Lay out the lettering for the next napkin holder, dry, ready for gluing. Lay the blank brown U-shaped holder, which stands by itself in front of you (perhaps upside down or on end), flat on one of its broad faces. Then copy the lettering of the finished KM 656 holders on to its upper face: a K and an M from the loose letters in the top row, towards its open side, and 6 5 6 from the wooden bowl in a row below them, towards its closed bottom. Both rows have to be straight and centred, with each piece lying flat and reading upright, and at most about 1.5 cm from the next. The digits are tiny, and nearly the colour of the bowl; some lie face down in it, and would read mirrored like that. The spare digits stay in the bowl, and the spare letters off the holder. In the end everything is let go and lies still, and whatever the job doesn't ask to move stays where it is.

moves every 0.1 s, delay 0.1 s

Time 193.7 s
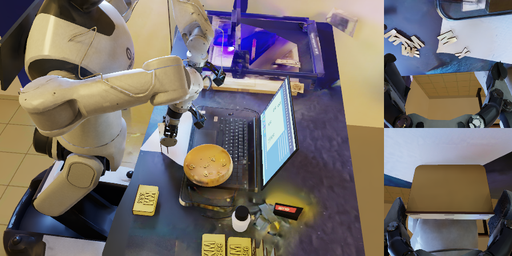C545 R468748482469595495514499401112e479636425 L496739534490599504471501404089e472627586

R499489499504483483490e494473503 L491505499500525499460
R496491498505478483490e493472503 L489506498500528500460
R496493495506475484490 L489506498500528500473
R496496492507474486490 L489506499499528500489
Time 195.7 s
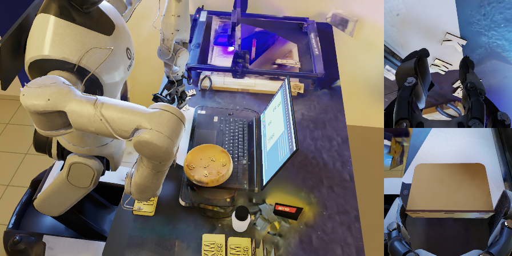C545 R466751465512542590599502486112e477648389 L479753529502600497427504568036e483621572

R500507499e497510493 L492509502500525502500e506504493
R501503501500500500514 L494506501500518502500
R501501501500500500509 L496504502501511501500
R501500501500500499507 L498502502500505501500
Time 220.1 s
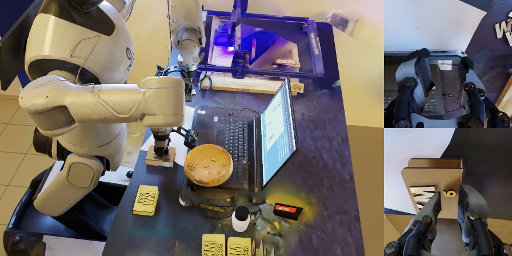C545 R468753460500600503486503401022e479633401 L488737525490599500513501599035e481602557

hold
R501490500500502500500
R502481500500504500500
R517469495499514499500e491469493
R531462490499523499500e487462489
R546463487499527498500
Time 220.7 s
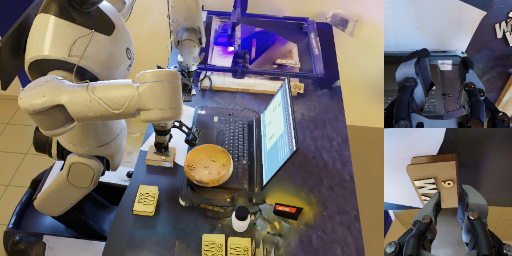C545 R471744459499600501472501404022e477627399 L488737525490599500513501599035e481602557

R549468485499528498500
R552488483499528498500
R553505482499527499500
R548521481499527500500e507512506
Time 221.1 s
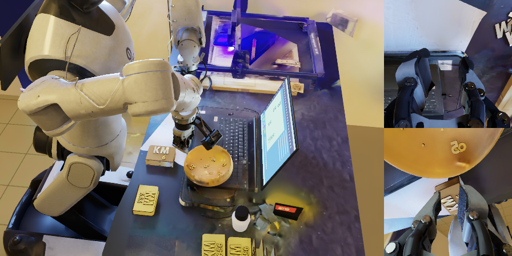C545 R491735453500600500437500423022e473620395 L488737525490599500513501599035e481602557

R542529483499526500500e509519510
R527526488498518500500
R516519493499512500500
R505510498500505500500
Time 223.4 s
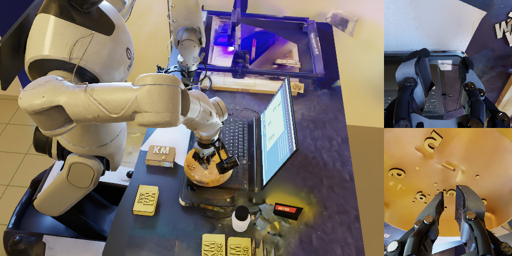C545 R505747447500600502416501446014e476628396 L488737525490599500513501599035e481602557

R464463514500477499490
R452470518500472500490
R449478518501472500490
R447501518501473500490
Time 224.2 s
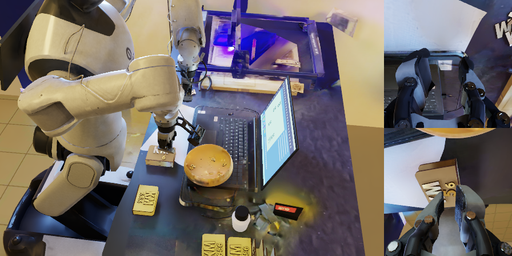C545 R471743459501600502471502404014e476622402 L488737525490599500513501599035e481602557

R480518505500488501490
R493509502500495500490
R497503500
hold
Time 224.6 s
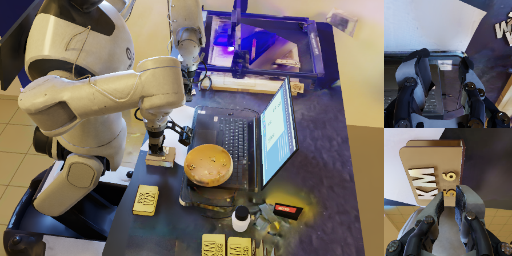C545 R464750461500600502485502401014e478627408 L488737525490599500513501599035e481602557

hold
R500506501
R500512501
R500509501
R500503500
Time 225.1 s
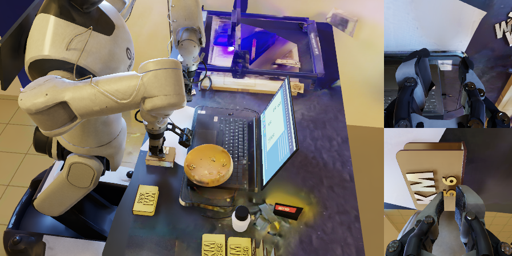C545 R464753461500600502485502401014e478629408 L488737525490599500513501599035e481602557

hold
hold
R501499501500501500514
R501499501500501500507
R500500501
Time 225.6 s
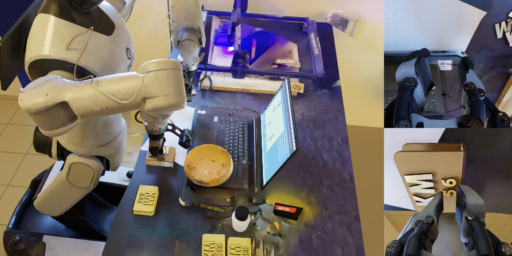C545 R464753461500600501485501401022e479629409 L488737525490599500513501599035e481602557

R500500501
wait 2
R501490500500504500500
R503481500500508500500
R518474497500525499500
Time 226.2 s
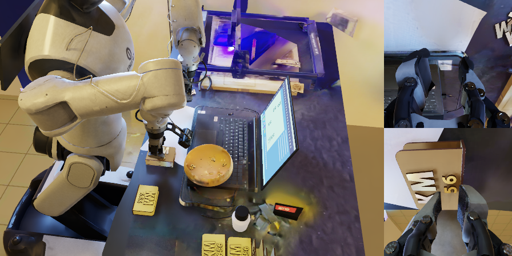C545 R464751461499600502480501402021e478628407 L488737525490599500513501599035e481602557

R530473495500541499500
R538473495500546499500
R539474495500547499500e493492477
R542477495500547499500e495500476
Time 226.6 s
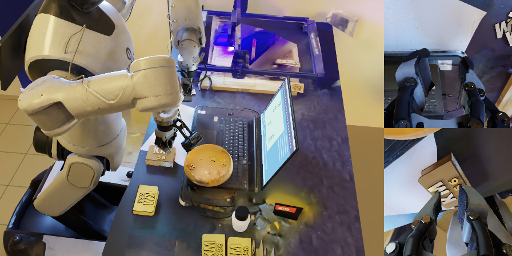C545 R477739459500600500424500435021e475624399 L488737525490599500513501599035e481602557

R541481495500547500500
R543491495500548500500
R544499494500547500500e503588454
R536514496503550503500e499583471
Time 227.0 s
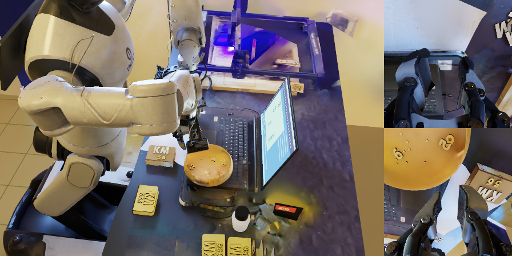C545 R496734456503600498400503498021e475635389 L488737525490599500513501599035e481602557

R533522498503549503500
R532523497502545502500
R533522495501543501500
R522517498500531501500e496535507
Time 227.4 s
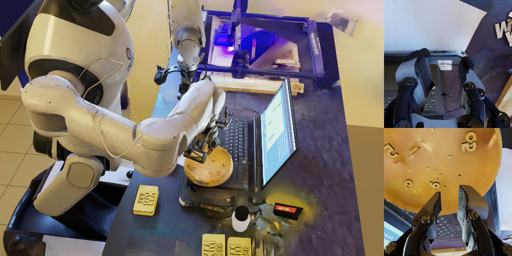C545 R511742453501600500422501562021e474656384 L488737525490599500513501599035e481602557

R511513499500519502500e495531505
R502508502501509502500
R500503501
hold
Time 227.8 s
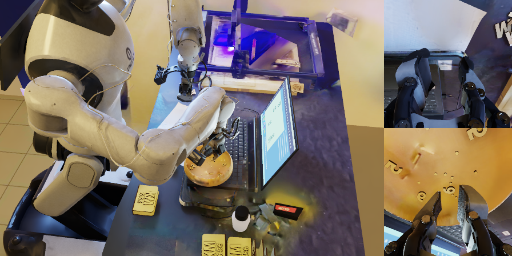C545 R513745453499600500433499575021e473665386 L488737525490599500513501599035e481602557

hold
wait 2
R502505500501499497500
R503510501501498495500
R500511500501499497500
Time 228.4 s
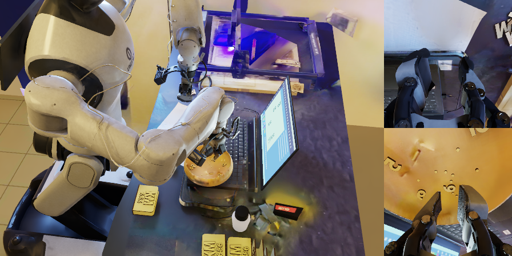C545 R515746454502600501433501574021e473665386 L488737525490599500513501599035e481602557

R498508499e494516499
R499504499e495514499
R497502501
hold
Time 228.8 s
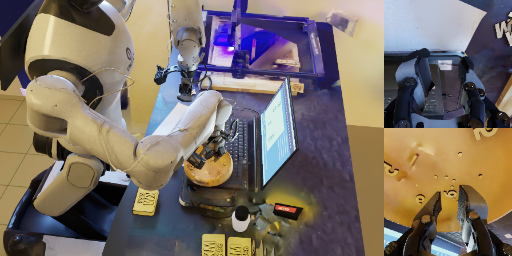C545 R515748454504600501433502574021e472669385 L488737525490599500513501599035e481602557

hold
hold
R499501499499500500487
R499501499499500500487
R500501500500500500492
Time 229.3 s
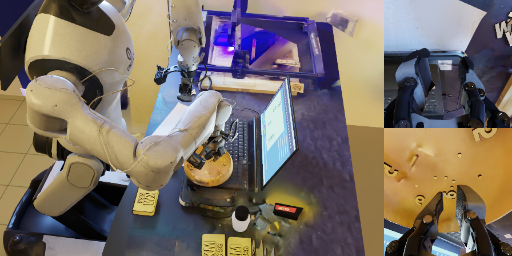C545 R514749453504600501433502574014e472669385 L488737525490599500513501599035e481602557

R500501500500500500494
R496493501500497500494
R493485501500494500494
R483478502500478500490
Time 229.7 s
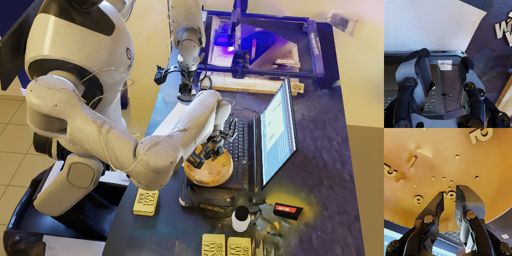C545 R512747454503600501429502571014e471668384 L488737525490599500513501599035e481602557

R474476504500464500490
R468476504500460500490e497490488
R468477503500460499490e498489489
R467481505500460499490
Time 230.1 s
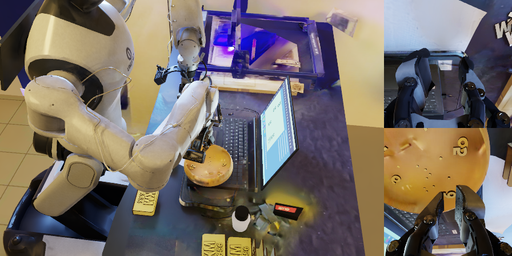C545 R499738456501600502402501522014e471664380 L488737525490599500513501599035e481602557

R465486505500460499490
R463496504500460500490
R463502504500459500490e504482501
R463511505499459499490e506482505
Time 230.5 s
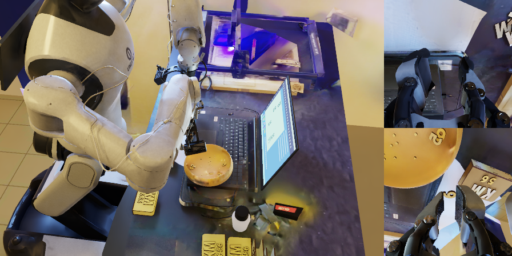C545 R486735458500600503405501470014e471660378 L488737525490599500513501599035e481602557

R466515503499459498490
R464519504499459500490
R464520505499460500490e506502512
R464520506500461501490e506502515
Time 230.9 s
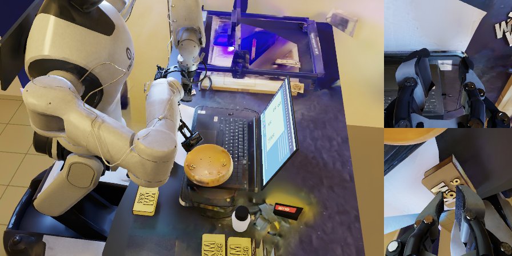C545 R472742460500600502439502421014e473658381 L488737525490599500513501599035e481602557

R467518503499462500490
R479515502499474500490
R490512500499483500490e510479520
R500507499499492499490e506485511
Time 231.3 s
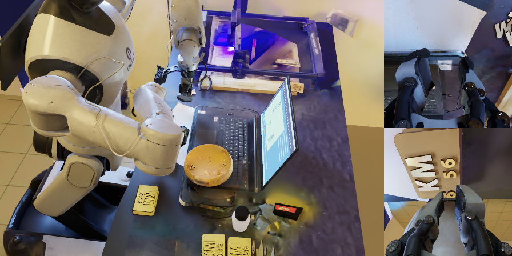C545 R460749462498600502480501402014e476656387 L488737525490599500513501599035e481602557

R503502499
R502500500
R502499501
R502499501
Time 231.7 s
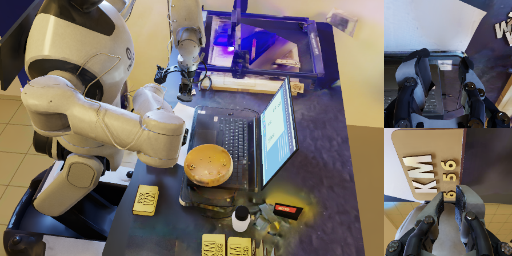C545 R460750461499600501485501401014e477653390 L488737525490599500513501599035e481602557

R502499501
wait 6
R501506500
R502512500500501499490
R499509499e502496506
R498504499e502492506
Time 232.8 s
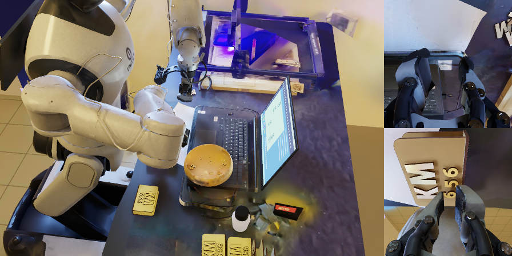C545 R461753462500600501483501401014e477654391 L488737525490599500513501599035e481602557

hold
R499501498
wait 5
R500500500500500501514
R500500500500500501507
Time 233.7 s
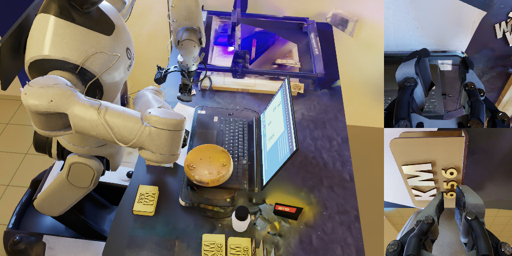C545 R460753462500600501484501401015e478652392 L488737525490599500513501599035e481602557

hold
hold
hold
hold
R500491501
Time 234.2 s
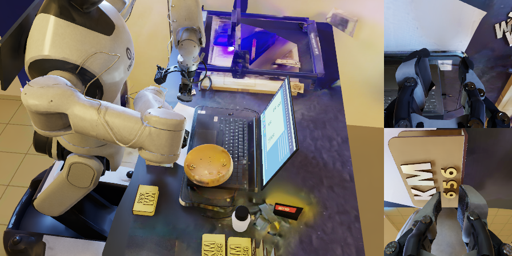C545 R460753461499600501484501401021e478651392 L488737525490599500513501599035e481602557

R500482501
R507470506500500499540e503462510
R513463512499500499540e503451517
R515470511499499498540
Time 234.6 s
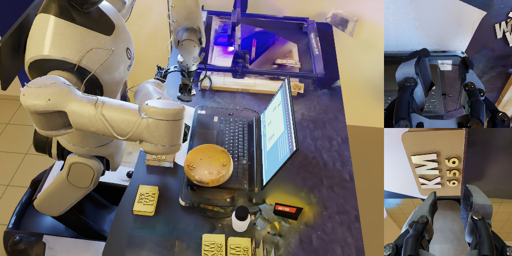C545 R461744463498600500483500401042e478644393 L488737525490599500513501599035e481602557

R512481509500499498538
R504492505500500500526e499481510
R500497503500500500513e499485510
R501500498
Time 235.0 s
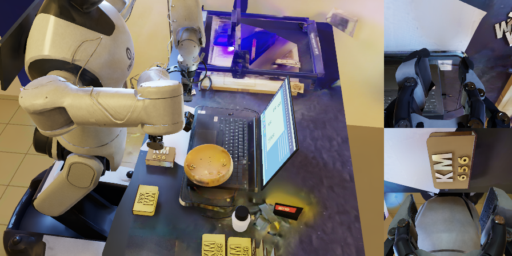C545 R465738466500600501483501401089e478634397 L488737525490599500513501599035e481602557

hold
hold
hold
hold
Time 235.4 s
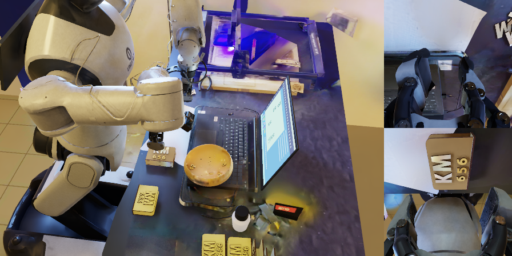C545 R465738466500600500483500401090e478633398 L488737525490599500513501599035e481602557

hold
hold
hold
hold
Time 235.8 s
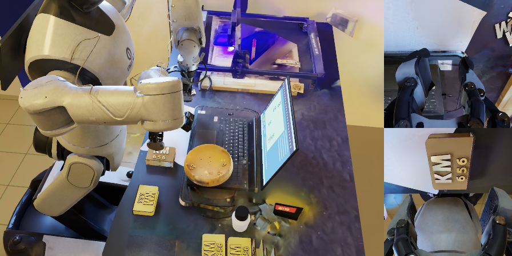C545 R465738466500600500484500401090e478633398 L488737525490599500513501599035e481602557

hold
hold
hold
hold
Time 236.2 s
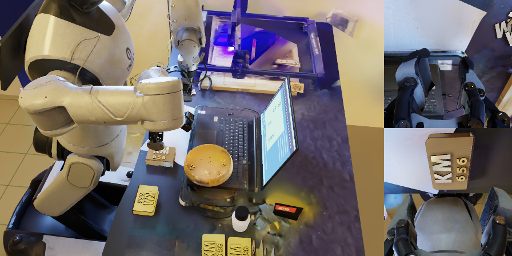C545 R465738466500600500484500401090e478633398 L488737525490599500513501599035e481602557

done
